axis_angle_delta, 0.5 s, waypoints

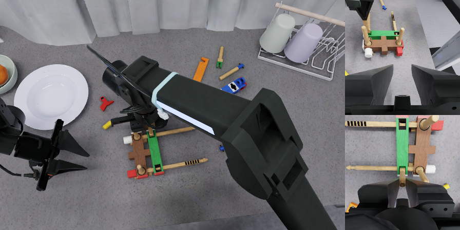R 396 -7 107, -1 0 -100, 8 100 0, 11. L 346 168 136, -34 -70 -63, -94 27 21, 32. Camera 157 6 756, 36 -11 -92, -29 -96 1

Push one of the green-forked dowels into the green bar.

right position: 0.0 0.1 -1.0; rotation: 0.53 0.09 -0.84 0.2; gripper: 0.0
left rotation: 0.45 -0.69 0.57 0.1; gripper: 3.3
